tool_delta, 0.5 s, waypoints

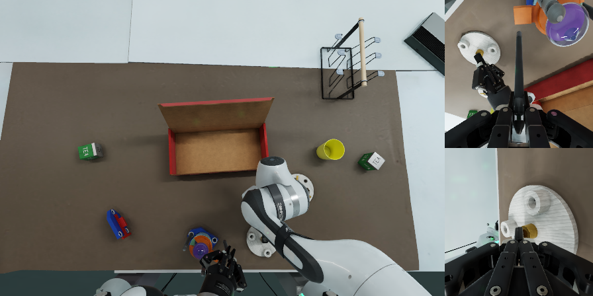R 176 848 -213, 4 61 -79, -3 79 61, 0. L 38 668 -199, 28 88 40, -82 0 57, 13. Camera 882, 2 99 15, 100 -2 0

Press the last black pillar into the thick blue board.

R498508506499500500501 L535528499501496502487
